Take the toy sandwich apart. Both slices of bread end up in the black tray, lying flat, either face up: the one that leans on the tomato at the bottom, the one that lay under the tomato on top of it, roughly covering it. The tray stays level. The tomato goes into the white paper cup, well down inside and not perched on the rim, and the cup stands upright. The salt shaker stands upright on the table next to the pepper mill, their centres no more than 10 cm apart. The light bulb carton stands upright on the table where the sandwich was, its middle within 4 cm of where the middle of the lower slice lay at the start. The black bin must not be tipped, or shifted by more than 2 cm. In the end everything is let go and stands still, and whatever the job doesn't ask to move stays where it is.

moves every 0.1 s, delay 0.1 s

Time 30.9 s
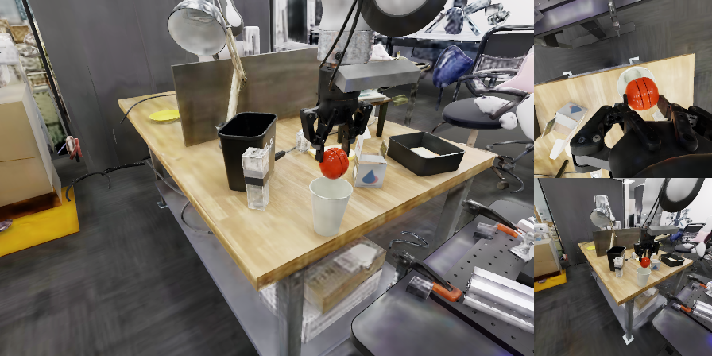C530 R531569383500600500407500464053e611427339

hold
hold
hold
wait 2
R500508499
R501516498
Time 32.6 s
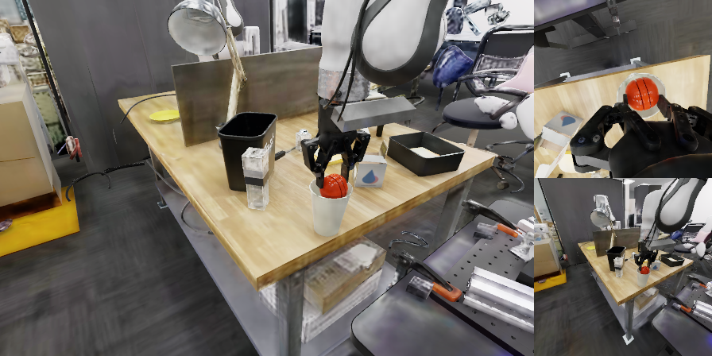C530 R532584382500600500406500465053e597430342

R498507500
R499507500
R499505500
R499502500
hold
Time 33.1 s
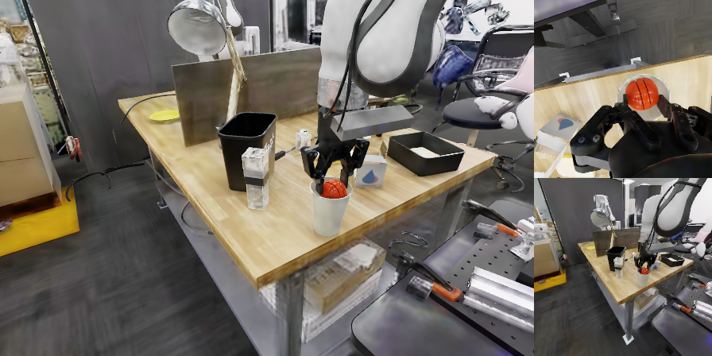C530 R532587382500600500406500465053e593431343

hold
hold
R500500500500500500514
hold
hold
R500500500500500500496
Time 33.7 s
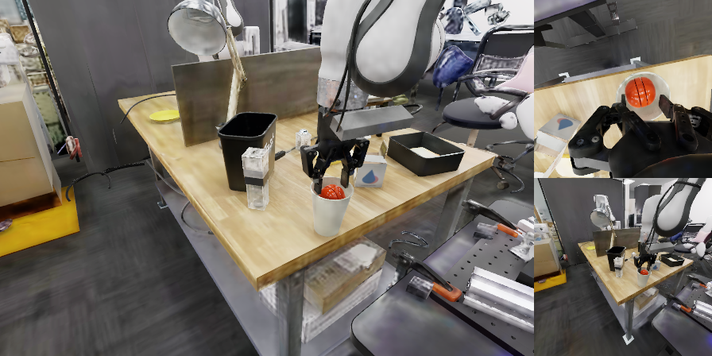C530 R532587383500600500406500465063e593431343

R502502498500500499489
R501501498500500499489
R503502499
R498498502
hold
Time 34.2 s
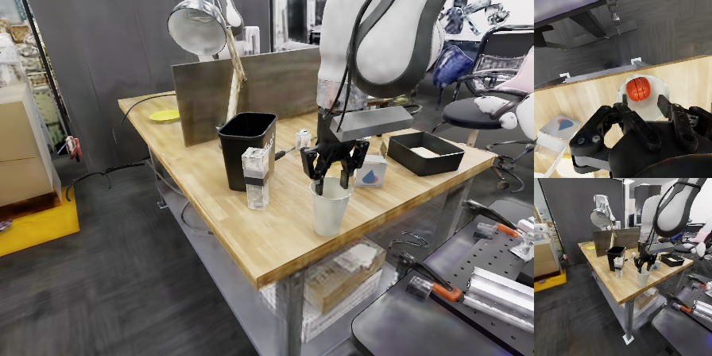C530 R532587382500600500406501465055e593431343

hold
hold
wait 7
R500500500500500500488
R500500500500500500488
R500500500500500500490
